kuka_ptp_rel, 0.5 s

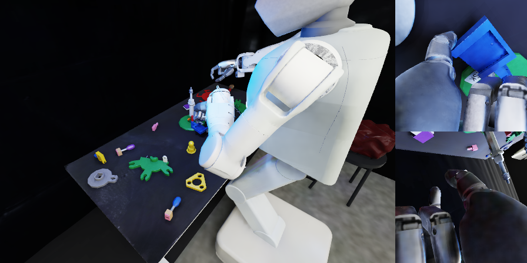R joints 84 -66 -12 87 -75 -16 10, 536 -241 183, 27 58 -77, -96 12 -24, 19, tips -45 -80 199, -43 -106 199, -26 -75 100, -5 -78 93, 13 -85 83. L joints 32 -24 33 102 -144 53 -39, 401 50 43, 6 27 -96, 100 -9 4, 66, tips -51 59 199, -52 137 200, -25 77 99, -4 79 94, 15 84 84. Camera -80 660 622, 51 -60 -62, -77 -64 0

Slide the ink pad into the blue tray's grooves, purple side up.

R: GRIP(21.6)
L: PTP_REL {A1 -0.93, A2 2.40, A3 4.04, A4 4.49, A5 -0.60, A6 6.84, A7 -0.25}
L: GRIP(74.5)
L: SET_thumb({thumb_x -1.1, thumb_y -2.7, thumb_z 0.0})
L: SET_index({index_x -1.5, index_y 3.6, index_z -0.2})
